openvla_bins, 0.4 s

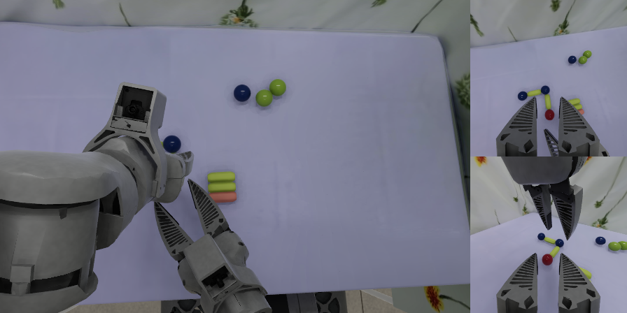R -100 71 556, -50 -59 64, 83 -53 16, 57. L -111 -4 526, 1 -13 99, 98 18 1, 59. Camera 622, 5 -21 -98

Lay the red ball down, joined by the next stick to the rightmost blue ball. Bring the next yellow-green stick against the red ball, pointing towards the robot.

135 134 113 129 129 128 128 128 128 128 128 128 128 128
